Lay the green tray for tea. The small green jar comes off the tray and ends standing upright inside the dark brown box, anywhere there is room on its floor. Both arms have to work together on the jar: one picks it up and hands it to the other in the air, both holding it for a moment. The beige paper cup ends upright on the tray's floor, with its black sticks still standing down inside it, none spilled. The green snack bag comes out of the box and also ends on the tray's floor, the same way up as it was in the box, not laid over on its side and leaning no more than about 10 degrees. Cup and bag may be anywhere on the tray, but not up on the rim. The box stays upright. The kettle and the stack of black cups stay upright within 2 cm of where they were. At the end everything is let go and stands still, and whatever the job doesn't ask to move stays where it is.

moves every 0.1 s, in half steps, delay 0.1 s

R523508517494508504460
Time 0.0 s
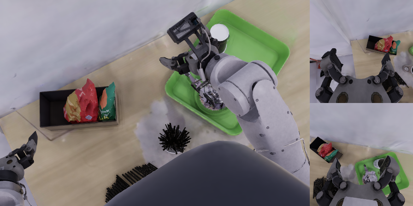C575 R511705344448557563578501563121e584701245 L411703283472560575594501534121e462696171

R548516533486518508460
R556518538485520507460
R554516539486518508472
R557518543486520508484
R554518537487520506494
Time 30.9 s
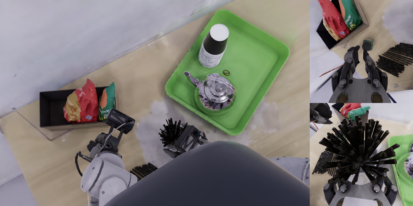C575 R508749291424545547556510582076e624679257 L462744286482588545585537462008e474697179

L498500499500498500504
L500500500500498500504
L500500500500500500504
L500500500500500500504
hold
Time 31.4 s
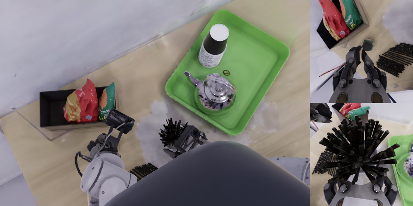C575 R508749291424545547556510582076e624679257 L462744286482587545585537462000e474697180

hold
L500512500491504496540
L498524499479508494540
L494526504475508493540
L495526507477508493530
L496528505477510493517
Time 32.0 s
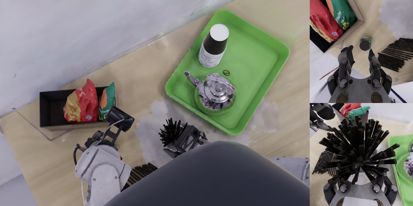C575 R508749291424545547556510582076e624679257 L462749285488594532584527453048e474697187

L497530503474510495507
L496530505481506495500
L500530506489504496500
L499528502492502499500
L499518502494502498500e472498513
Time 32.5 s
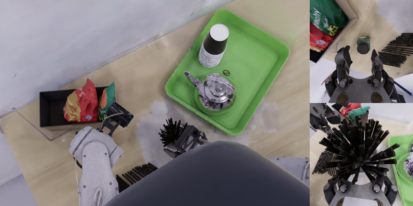C575 R508749291424545547556510582076e624679257 L461757285493598517581515444059e473696197

L499512502e470500506
L496512500
L502516501
L500516500
L498514499
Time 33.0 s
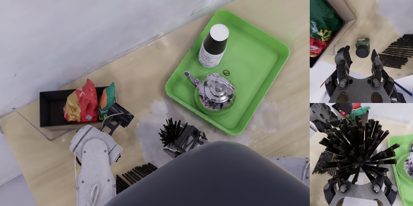C575 R508749291424545547556510582076e624679257 L461760286495599515581513443059e469696198

L500512500
L500508500
L500502500e489500502
Le489500502
hold
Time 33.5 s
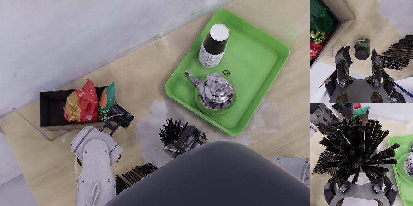C575 R508749291424545547556510582076e624679257 L461762285495599515581513443059e468696198

hold
hold
L501500503499500502494
L500500500499500502494
L500500500500502500488
L502500501500502500488
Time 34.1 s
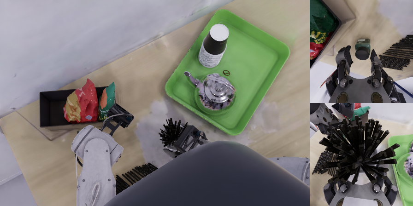C575 R508749291424545547556510582076e624679257 L461762286494599515581514443053e467696198

L502500501500500500488
L500500500500500500488
L500500500500500500488
L500500500500500500494
L501502498500500500488
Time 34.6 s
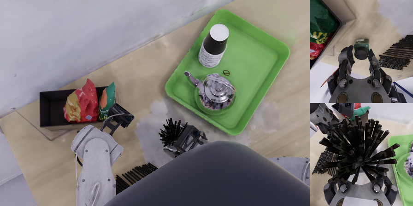C575 R508749291424545547556510582076e624679257 L461762286494599515581514443042e467696198

L501502498500500500494
L501502498500500500494
L501498498500500500494
L501492498500500500504
L500488500
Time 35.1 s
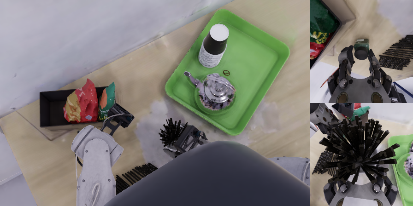C575 R508749291424545547556510582076e624679257 L461762286494599515581514443042e467696197

L502486501
L503460503511500500500
L503432503523500500500
L501420503530500500500
L503420499529500502500
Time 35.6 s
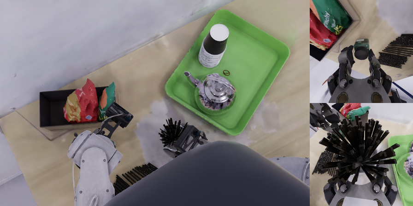C575 R508749291424545547556510582076e624679257 L461751286493596525581520445042e468697193

L503452499516500502500
L503486499
hold
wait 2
R529496509500510500500 L489476507511502498500
R558490517500518500500 L478454513523504496500
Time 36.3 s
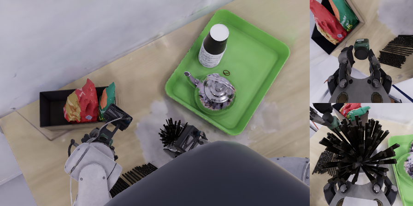C575 R509749291425545548558510581076e624678257 L461743287493593536580527447042e467697186

R561494514498516499500 L472454511523504496500
R561494514498516499500 L470456512522508500500
R568492519501520498500 L468452518520510503500
R560494516501516498500 L468456516518508504500e444492483
R561496514498512499500 L470464518514514507500e430490493
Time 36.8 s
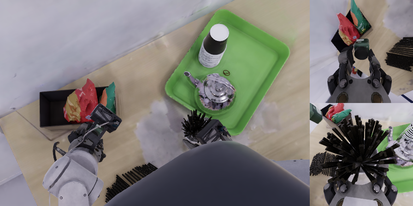C575 R525746296434545560570510570076e630671255 L455731290497584554577536447042e460697181

R567496521500514500500 L468470522510522514500
R561498519501512498500e520468493 L473474522508518514500
R559498518499510497500 L475478521505518515500
R564496522498510499500 L476482519502520518500e422474515
R559498520501508498500 L476482519503516516500e417470516
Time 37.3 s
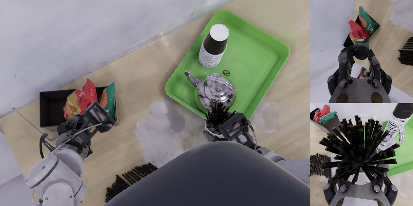C575 R540745302441545567578511562076e635663255 L449725295499580560563547438042e446694181

R559500520501506498500 L476484519502518518500
R566502523498506499500 L478488519500520517500
R562502521499506497500 L478488519500518517500e441466521
R562502523501506498500e511468506 L478488519500516517500e432460522
R564502528501506498500e510468508 L476488519499520519500
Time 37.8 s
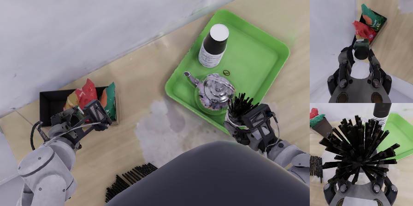C575 R555744308445545571582511556076e639654259 L444723299497580560545555430041e431687185

R562504528500506496500 L478488518500518517500
R553504535499506497500 L478488518500516517500
R551504545500506500500 L480488518500518517500e446452525
R548502548503506499500 L478488519500516517500e441444525
R535504556501508498500 L471488519497518518500
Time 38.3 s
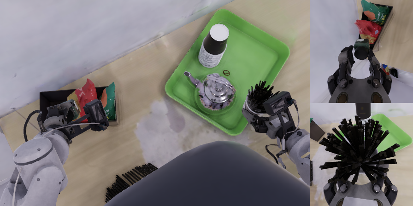C575 R569744317450545574585511551076e640648262 L440721303496580560525559423041e420678190

R522504566501508498500 L475490521497520518500
R514500571503506499500 L473490520500516517500
R503502572502506501500 L473494520496516516500e463448529
R493504574500508500500 L470498523493518514500e461438537
R491504576500508500500 L462494526492518516500
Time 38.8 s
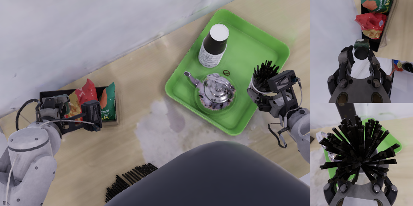C575 R572745333455546577588510546076e638650264 L435720307496581558503558419041e412669196

R488502577502508501500 L463506525488510508500
R485502575502506501500e482550491 L467518524483504500500
R483502575501506503500e479552492 L469522525481502499500e493454557
R484502577501508503500 L474522522482496496500e496454556
R483504575501508503500 L477522517481492493500
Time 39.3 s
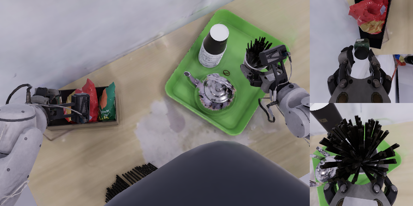C575 R569747351460546579591510541076e635660263 L428725311498589546496546411041e409660206

R483502568501506503500 L482522513484492492500
R489502545 L489512511491494495500
R490502537 L490508509493496495500
R490506533500502500500 L493510508491496495500e501470530
R492504533 L491510507491494496500e501468530
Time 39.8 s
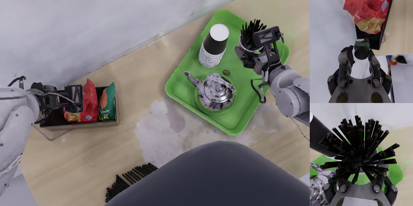C575 R567747364462545581592510537076e629668266 L425730313502594535504535406041e411655215

R492504527500504500500 L490506509494496498500
R494504521 L493504508496498499500
R494504517 L493502506496498499500
R495504513 L496502505e499472519
R496504511 L498502506498498499500e499466521
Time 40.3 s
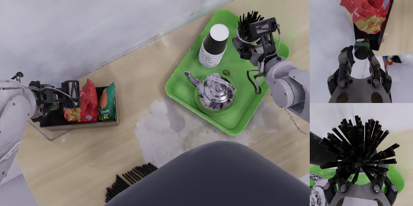C575 R565747371464545582593510535076e626672268 L424733314504595530508530405041e412651220

R496504511500502500500 L490500503496498500500
R495506513 L493500506
R495506507 L498500506
R497504501 L498498506e501478513
R499504497 L499498504e500478513
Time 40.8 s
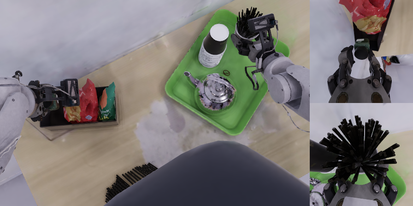C575 R565748373465545582593510534076e624673269 L423734314505596528509528404041e412647222

R499504497 L494494504
L499496504
L500496504
L500496504
L500496504
L500496504
L499496504
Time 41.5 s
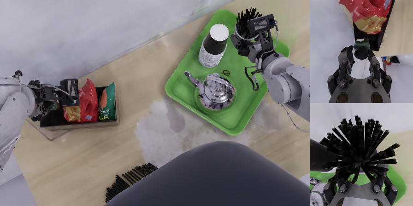C575 R564748373465545582593510535076e624674269 L423734314504596528509528404041e412645223

hold
hold
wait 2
R499518504 L501528503494500498500
R498536506 L503554503489500496500
R498540506 L501574498488500498500
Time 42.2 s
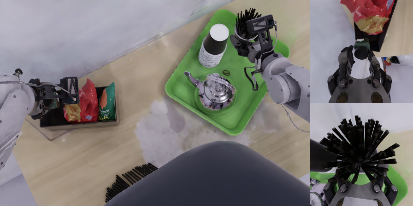C575 R564750373465545582593510535076e623675269 L423736315506596526509526404041e414646226

R498534506 L499576497492498499500
R499520504 L498552495e530506528
R499514502 L500544494e526502522
R499512502 L493538497
R499514502 L497540497
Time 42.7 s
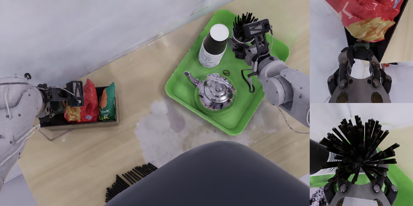C575 R564757374465545582593510535076e618679269 L423750316507597522510522403041e423649233

R499510502 L500536494
R499508502 L500530496
R501508503 L499524497
R500508500 L501522496
R500506500 L500520496
